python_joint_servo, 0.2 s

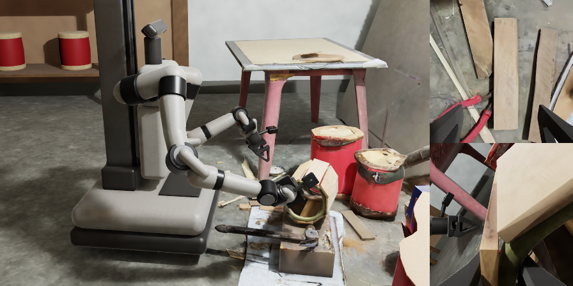R joints -16 35 -26 -80 61 29 -59, 537 -68 257, 24 97 -6, 59 -20 -78, 23. L joints 23 2 22 -137 19 84 15, 425 325 198, 46 21 -86, 41 -91 0, 61. Torso joints 35. Base. Camera 443 -1592 957, -12 93 -34, 99 12 0
right.servo_j([-0.280, 0.613, -0.450, -1.393, 1.060, 0.506, -1.028])
right.gripper.move(0.023)
left.servo_j([0.396, 0.031, 0.387, -2.390, 0.327, 1.471, 0.261])
left.gripper.move(0.061)
torso.move(0.035)
base.move(0.000, 0.000, 0.000)

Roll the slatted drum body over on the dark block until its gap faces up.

right.servo_j([-0.289, 0.615, -0.448, -1.407, 1.181, 0.623, -0.939])
right.gripper.move(0.000)
left.gripper.move(0.062)
